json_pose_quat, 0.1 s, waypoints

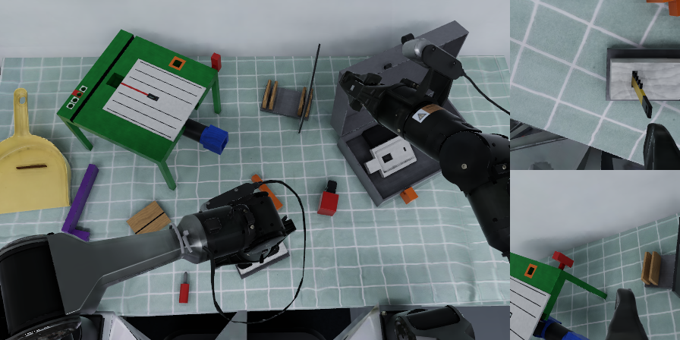R 350 -182 319, 77 38 -52, 3 -83 -55, 52. L 137 -17 116, 1 1 -100, 42 -91 0, 23. Camera 0 2 847, 37 -3 -93, -1 -100 3
{"right": {"position": [0.350, -0.182, 0.319], "rotation": [0.269, -0.865, 0.108, -0.410], "gripper": 0.052}, "left": {"position": [0.137, -0.017, 0.116], "rotation": [0.002, -0.977, -0.214, -0.006], "gripper": 0.023}}

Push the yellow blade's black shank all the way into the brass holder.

{"right": {"position": [0.351, -0.182, 0.319], "rotation": [0.270, -0.865, 0.109, -0.409]}, "left": {"position": [0.133, -0.012, 0.112], "rotation": [0.019, -0.977, -0.213, -0.005], "gripper": 0.022}}
